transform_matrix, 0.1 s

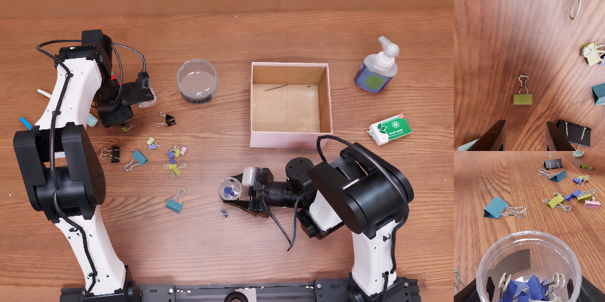R 235 21 31, 17 94 -30, 98 -18 -1, 50. L 412 282 64, -2 -2 -100, -92 -38 2, 28. Camera 25 32 908, 33 0 -94, -3 -100 -1
right matrix: 0.066 0.984 0.166 0.235 0.295 -0.178 0.939 0.021 0.953 -0.013 -0.302 0.031; gripper: 0.050
left matrix: 0.383 -0.924 -0.017 0.412 -0.924 -0.382 -0.016 0.282 0.008 0.022 -1.000 0.064; gripper: 0.028

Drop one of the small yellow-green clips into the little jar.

right gripper: 0.045
left matrix: 0.381 -0.924 -0.022 0.411 -0.925 -0.381 -0.003 0.288 -0.005 0.022 -1.000 0.063; gripper: 0.027
